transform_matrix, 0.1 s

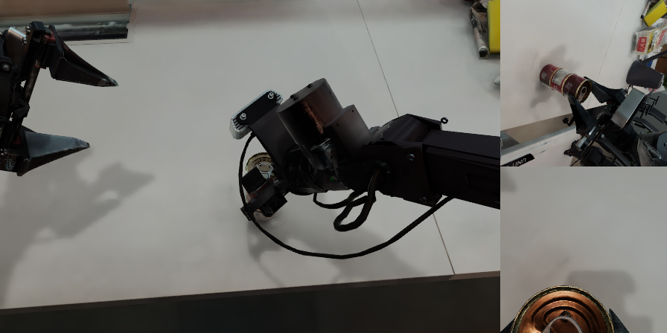R 293 -32 98, 47 42 -78, 67 -74 0, 53. L 301 172 228, 26 -76 -60, 32 -52 79, 87. Camera -42 9 609, 56 -3 -83, -6 -100 0
right matrix: 0.577 0.668 0.471 0.293 0.518 -0.745 0.421 -0.032 0.632 0.001 -0.775 0.098; gripper: 0.053
left matrix: 0.913 0.318 0.256 0.301 0.394 -0.522 -0.756 0.172 -0.107 0.791 -0.602 0.228; gripper: 0.087

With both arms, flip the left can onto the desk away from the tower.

right matrix: 0.579 0.670 0.465 0.292 0.518 -0.742 0.425 -0.032 0.630 -0.005 -0.777 0.112; gripper: 0.040
left matrix: 0.843 0.469 0.263 0.313 0.465 -0.389 -0.795 0.175 -0.271 0.793 -0.546 0.238
